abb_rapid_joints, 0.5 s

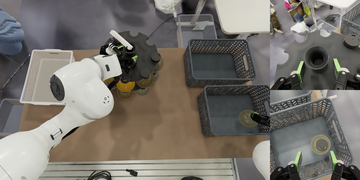R joints -28 -43 14 -166 20 151 -12, 401 -527 170, 45 -13 -89, -28 -96 0, 65. L joints -26 12 -10 -111 -58 179 65, 659 19 247, 64 -52 -57, -65 -76 -2, 64. Camera 292 -5 862, 32 0 -95, -1 -100 0
T_ROB_R: MoveAbsJ [-27.8,-42.7,13.8,-165.5,20.3,151.3,-12.5], vmax, fine, tool0;
T_ROB_R: g_MoveTo 64.5;
T_ROB_L: MoveAbsJ [-25.7,12.2,-10.0,-111.2,-57.7,178.7,64.7], vmax, fine, tool0;
T_ROB_L: g_MoveTo 63.7;

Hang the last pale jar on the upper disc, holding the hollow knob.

T_ROB_R: MoveAbsJ [-29.3,-43.0,13.9,-166.8,20.3,152.3,-11.4], vmax, fine, tool0;
T_ROB_L: g_MoveTo 64.2;
